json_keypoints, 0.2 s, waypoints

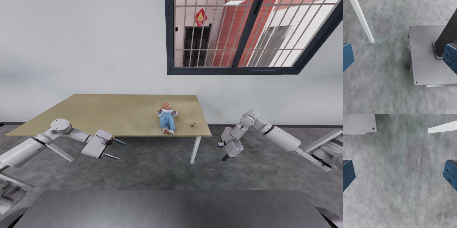R 413 -358 82, 1 8 -100, 100 -7 0, 94. L 397 346 142, -3 -76 -65, -100 4 0, 94. Base. Camera 56 -1 739, 77 1 -64, 0 -100 -1
{"right": {"points": [412.4, -367.6, 201.6, 356.6, -353.6, 81.9, 470.3, -362.1, 82.2]}, "left": {"points": [400.4, 437.5, 219.6, 340.2, 348.3, 141.7, 454.2, 344.1, 141.9]}, "base": [0.0, 0.0, 0.000]}

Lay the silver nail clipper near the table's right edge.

{"right": {"points": [412.6, -367.8, 201.7, 356.9, -353.8, 81.9, 470.6, -362.4, 82.3]}, "left": {"points": [400.3, 437.7, 219.5, 340.1, 348.6, 141.5, 454.0, 344.4, 141.6]}, "base": [9.4, 3.3, 0.000]}
